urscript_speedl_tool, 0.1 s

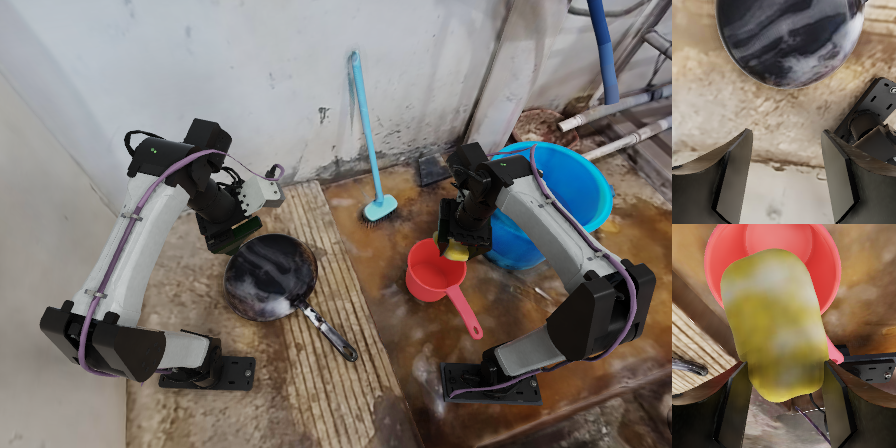R 276 700 394, 2 99 14, 99 1 -17, 53. L -194 624 377, 28 95 16, 39 4 -92, 57. Camera 877, 2 84 55, 100 -2 0

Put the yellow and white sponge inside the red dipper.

speedl(in_tool([0.004, -0.014, 0.017, -0.02, -0.02, -0.04]), a=5) # right
rq_move(221) # right
speedl(in_tool([0.000, 0.000, 0.000, 0.00, 0.00, 0.00]), a=5) # left
rq_move(89) # left
